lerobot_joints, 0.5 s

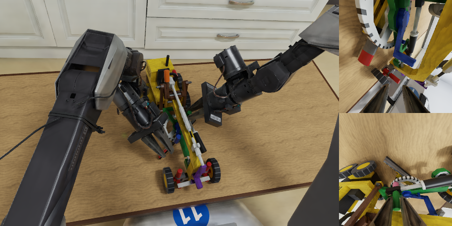R joints 35 121 -64 -14 10 128, 348 -23 402, 20 57 -80, -98 14 -15, 14. L joints -25 147 -114 73 -43 13, 253 63 391, -69 -53 -49, -8 -62 78, 26. Camera -39 181 992, 54 -20 -81, -19 -97 12
{"right_j1.pos": 35.4, "right_j2.pos": 121.3, "right_j3.pos": -63.8, "right_j4.pos": -14.1, "right_j5.pos": 10.4, "right_j6.pos": 128.1, "right_grip.pos": 15, "left_j1.pos": -24.7, "left_j2.pos": 146.8, "left_j3.pos": -114.5, "left_j4.pos": 72.7, "left_j5.pos": -43.4, "left_j6.pos": 13.3, "left_grip.pos": 27}

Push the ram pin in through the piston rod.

{"right_j1.pos": 37.4, "right_j2.pos": 119.8, "right_j3.pos": -56.3, "right_j4.pos": -18.6, "right_j5.pos": 9.3, "right_j6.pos": 129.3, "right_grip.pos": 15, "left_j1.pos": -24.7, "left_j2.pos": 146.8, "left_j3.pos": -114.5, "left_j4.pos": 72.7, "left_j5.pos": -43.4, "left_j6.pos": 13.3, "left_grip.pos": 27}
